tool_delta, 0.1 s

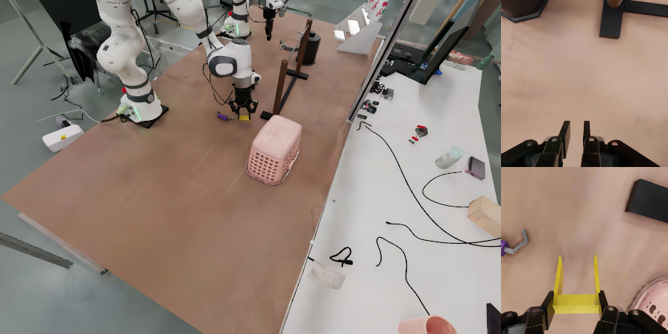R 15 790 869, 9 99 -13, 99 -10 -10, 51. L 159 699 1515, 11 99 -6, -25 -3 -97, 18. Camera 871, 5 81 58, 100 -6 0

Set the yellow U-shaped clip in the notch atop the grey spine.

R500498499500519506460 L500500500500500500501
